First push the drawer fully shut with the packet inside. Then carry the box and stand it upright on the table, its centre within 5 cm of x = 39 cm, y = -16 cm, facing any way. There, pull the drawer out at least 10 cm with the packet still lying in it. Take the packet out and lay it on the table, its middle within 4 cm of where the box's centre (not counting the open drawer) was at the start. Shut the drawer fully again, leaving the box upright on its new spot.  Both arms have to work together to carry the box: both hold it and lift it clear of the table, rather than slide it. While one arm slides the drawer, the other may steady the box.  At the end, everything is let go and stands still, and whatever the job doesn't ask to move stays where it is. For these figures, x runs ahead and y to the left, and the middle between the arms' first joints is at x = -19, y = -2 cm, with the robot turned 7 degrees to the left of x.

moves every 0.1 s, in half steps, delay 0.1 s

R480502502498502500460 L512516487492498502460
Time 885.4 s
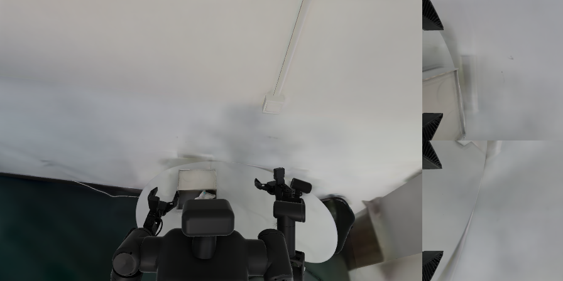C551 R586767396480560577597503523108e585753275 L452763378519527594598499481108e426738233

R462506502498504498460 L522530475484494501460
R422506506498506498460 L543552453472492502460e485490497
R397512504496508499460 L557568438464490503460e486496501
R369510508496506501472 L573578426460492504473
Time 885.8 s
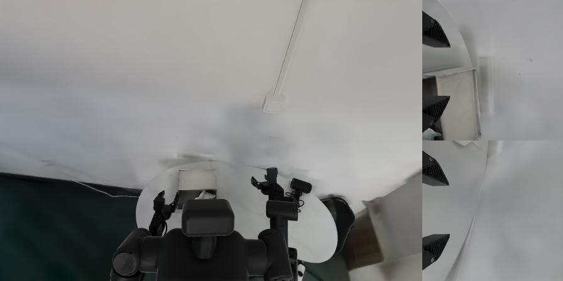C551 R578769396485563577598502518067e578755277 L456772371512542590599499488067e427737232

R361512508494508501482 L577580425458488502483
R355512509494508501493 L573572434461488500493
R353512507492508502500 L564562444465490501500e546530525
R356516504490508500500 L545546460476492501500e520524527
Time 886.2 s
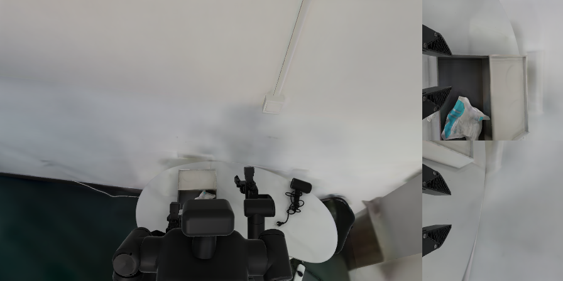C551 R548773398491565576599502511045e560758283 L471790354501570571600500498045e436741234

R362516503487514496500 L533528479486498501500
R356514502489516498500e500492561 L516514489494498499500
R351518497487516498500e494490562 L508502498
R378520492485514499500e490490553 Le471508516
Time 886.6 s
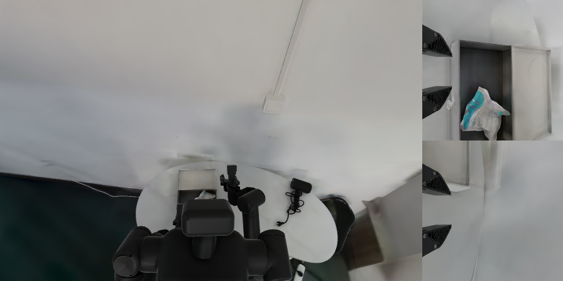C551 R532774400496566575600501505045e559758288 L474794351500574567600500500045e439744237

R412520489487508498500e492492542 Le461508520
R458510496 L496500503
R492502502
hold
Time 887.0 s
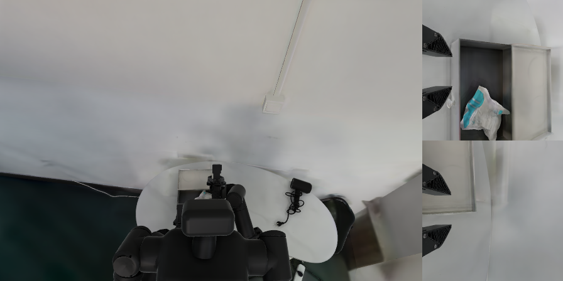C551 R518776399500571571600501500045e557757294 L475794351500574567600500500045e435744238

hold
hold
hold
hold
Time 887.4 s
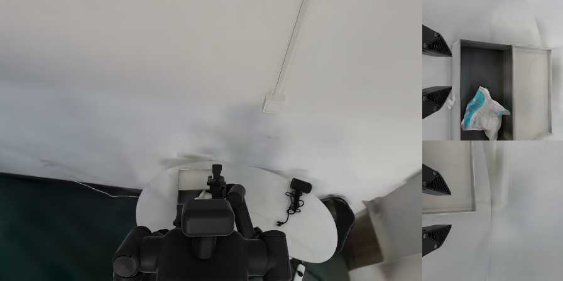C551 R518777399500571571600500500045e558757294 L475794351500574567600500500045e434744238

hold
hold
hold
L504512489
L508524478
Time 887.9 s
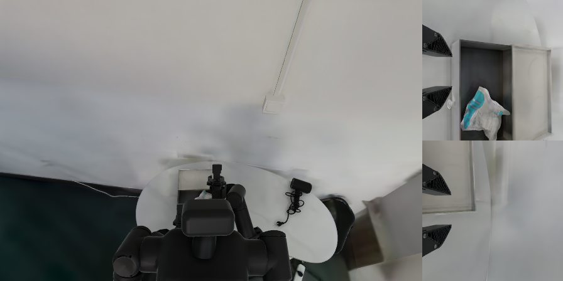C551 R518777399500571571600500500045e558757294 L475794351500574568600500500045e434744238

L510552490
L509570513e478518533
L501554536e480530553
L500534549
